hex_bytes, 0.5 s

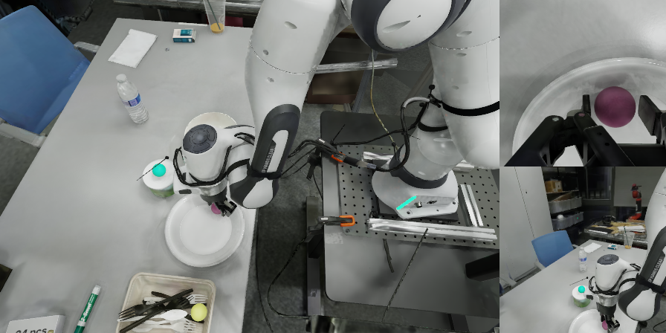R -95 803 335, 1 100 0, 78 -1 -63, 52. Camera 776, 0 86 51, 100 0 0

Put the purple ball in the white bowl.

7FF8008047FF807803DB3
